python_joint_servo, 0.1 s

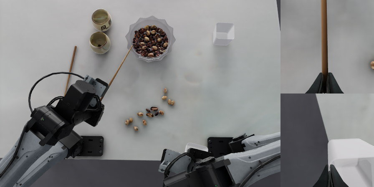R joints 113 69 50 -71 6 36, -53 -108 104, 8 5 -100, 97 -23 7, 2. L joints -37 35 31 -60 -3 -8, 134 189 99, 38 -23 -90, -48 -88 2, 6. Camera -14 12 872, 23 5 -97, 1 -100 -4
right.servo_j([1.968, 1.201, 0.880, -1.237, 0.097, 0.624])
right.gripper.move(0.002)
left.servo_j([-0.643, 0.619, 0.549, -1.041, -0.048, -0.135])
left.gripper.move(0.006)

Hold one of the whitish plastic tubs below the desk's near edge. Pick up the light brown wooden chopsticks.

right.servo_j([2.090, 1.276, 0.925, -1.191, 0.108, 0.687])
right.gripper.move(0.000)
left.servo_j([-0.888, 0.640, 0.527, -1.038, -0.184, -0.385])
left.gripper.move(0.002)
